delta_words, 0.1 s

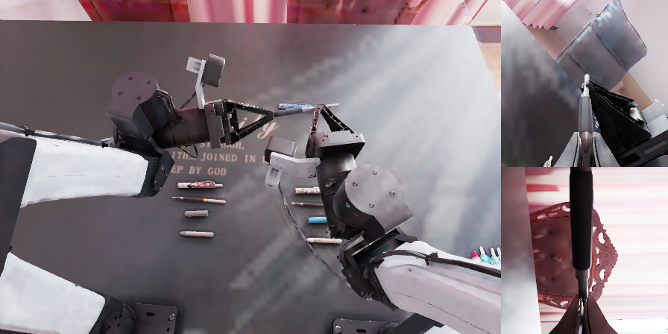R 99 381 268, -11 1 99, -1 -100 1, 3. L 8 381 265, 99 2 17, 12 -75 -65, 9. Camera 557, -3 91 42, 100 3 0

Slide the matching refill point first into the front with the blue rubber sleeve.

R away 1 ccw 2 close 3 L close 9
